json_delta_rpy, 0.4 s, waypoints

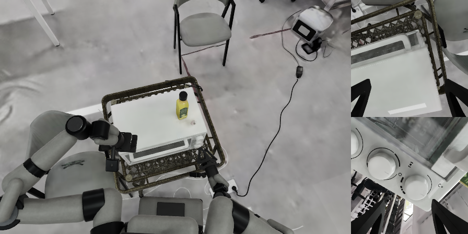R 370 -149 233, 93 37 -9, -14 54 83, 55. L 298 196 447, 2 0 -100, -3 100 0, 89. Camera 61 -28 1296, 41 2 -91, 7 -100 0

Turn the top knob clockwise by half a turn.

{"right": {"position": {"x": 15.6, "y": 7.0, "z": 8.7}, "rotation": {"roll": 5.4, "pitch": -3.7, "yaw": -2.4}, "grip": 0.62}}
